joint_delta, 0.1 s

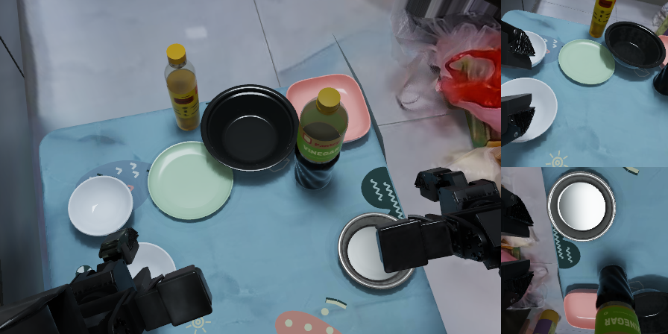R joints -30 -62 66 -131 28 65 43, 414 -269 131, 47 -2 -88, 88 1 47, 28. L joints -52 52 -86 -127 23 64 5, 430 133 119, 56 -21 -80, -82 -17 -54, 30. Camera 167 39 921, 41 -9 -91, -22 -97 0

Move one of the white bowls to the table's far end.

R500500500500500500500501 L491505452471451531490499
